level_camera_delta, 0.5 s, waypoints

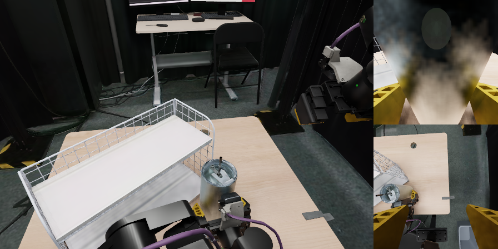R 286 278 392, -8 88 47, 99 2 12, 93. L 75 551 379, -26 3 96, 96 3 26, 93. Camera 595, 0 60 80, 100 1 0

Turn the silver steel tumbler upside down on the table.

R497500498501499500500 L502499501500500499496
